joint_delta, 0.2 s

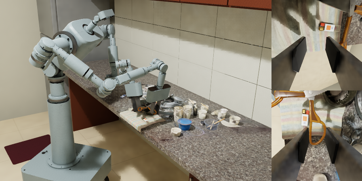R joints 7 101 -147 60 51 -98 94, 525 -28 84, -20 15 -97, 60 80 -1, 31. L joints -148 -109 153 -104 7 108 -115, 409 -20 70, 27 -20 -94, 76 -56 34, 37. Camera 1001 -1677 845, -32 88 -34, 94 34 0

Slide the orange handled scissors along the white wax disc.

R488508488529498489533490 L500500500500500500500499
